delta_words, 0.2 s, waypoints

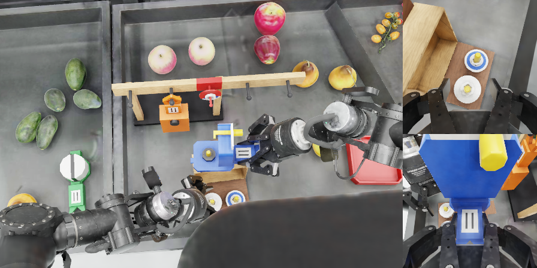R 96 844 245, -62 79 -1, -1 0 100, 39. L 35 983 160, 47 86 21, 42 0 -91, 66. Camera 1053, 0 94 33, 100 0 0

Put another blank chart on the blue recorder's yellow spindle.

R right 0 close 39 L left 10 near 1 tipleft 1 open 1
